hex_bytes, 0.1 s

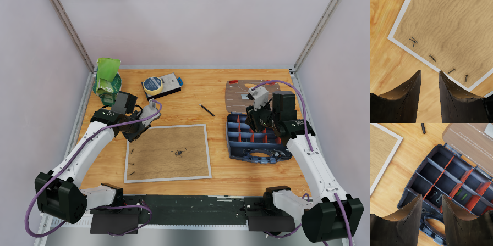R 243 763 445, -40 65 65, 84 -2 54, 29. L -211 807 408, 24 91 35, 58 16 -80, 22. Camera 969, -2 87 49, 100 2 0

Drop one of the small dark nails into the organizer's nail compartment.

7847EF7857FB81E830A9683B84B84A7C37C2884C01
